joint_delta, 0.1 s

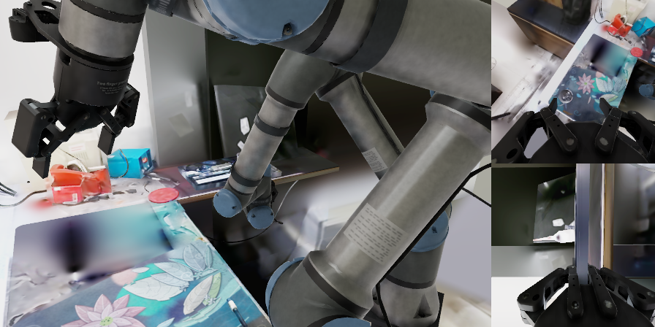R joints -90 -129 -116 -115 -46 -92, 630 -515 51, 72 -70 1, 0 -1 -100, 17. L joints -44 -54 -111 -84 71 40, 376 265 420, 47 0 -88, 1 -100 0, 88. Camera -49 529 596, 49 -79 -37, -85 -52 0

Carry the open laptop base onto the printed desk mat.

R497516486499479500483
